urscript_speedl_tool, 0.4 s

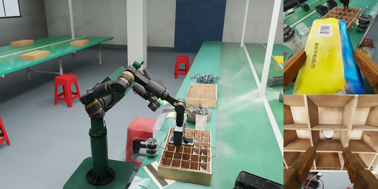R 206 777 1231, 0 100 -1, -25 -1 -97, 35. L 139 653 1708, 39 52 -76, -92 18 -35, 62. Base. Camera 897, 0 34 94, 100 0 0

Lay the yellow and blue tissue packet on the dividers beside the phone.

speedl(in_tool([0.000, 0.000, 0.000, 0.00, 0.00, 0.00]), a=5) # right
rq_move(131) # right
speedl(in_tool([0.041, 0.058, 0.222, 0.20, -0.32, -0.53]), a=5) # left
rq_move(57) # left
set_base([0.000, 0.000, 0.000])
